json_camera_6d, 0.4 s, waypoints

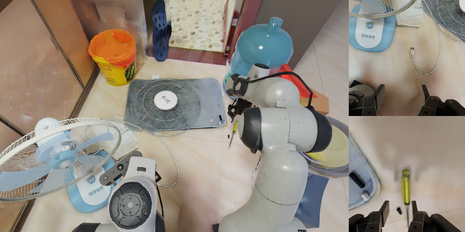R 341 33 1164, -11 72 68, 91 34 -22, 40. L -108 233 679, -10 24 97, 78 -58 22, 61. Camera 1080, 0 -52 -86
{"right": {"position": [0.341, 0.033, 1.164], "rotation": [0.394, -0.601, 0.695, 0.913, 0.343, -0.220], "gripper": 0.040}, "left": {"position": [-0.108, 0.233, 0.679], "rotation": [-0.618, -0.775, 0.133, 0.781, -0.584, 0.224], "gripper": 0.061}}

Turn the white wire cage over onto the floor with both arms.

{"right": {"position": [0.308, 0.015, 1.136], "rotation": [0.398, -0.566, 0.722, 0.881, 0.456, -0.128], "gripper": 0.026}, "left": {"position": [0.032, 0.190, 0.780], "rotation": [-0.896, -0.402, 0.190, 0.430, -0.892, 0.142], "gripper": 0.060}}
